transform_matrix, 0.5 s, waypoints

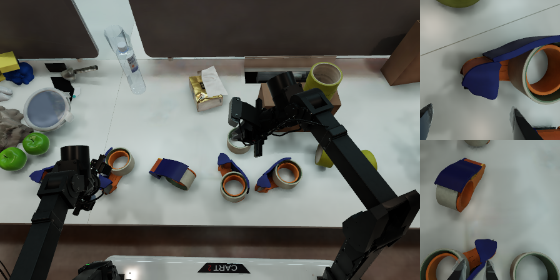R 359 -44 217, 5 69 -72, 99 -10 -2, 16. L 256 357 109, 33 18 -93, 89 -37 24, 58. Camera -2 5 852, 48 3 -88, 2 -100 -3
right matrix: 0.089 0.995 0.054 0.359 0.713 -0.101 0.694 -0.044 0.696 -0.023 -0.718 0.217; gripper: 0.016
left matrix: 0.303 0.895 0.328 0.256 0.910 -0.374 0.181 0.357 0.284 0.244 -0.927 0.109; gripper: 0.058

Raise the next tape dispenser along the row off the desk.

right matrix: 0.089 0.995 0.052 0.359 0.713 -0.100 0.694 -0.044 0.696 -0.024 -0.718 0.217; gripper: 0.015
left matrix: 0.281 0.895 0.347 0.277 0.910 -0.364 0.201 0.363 0.306 0.259 -0.916 0.054
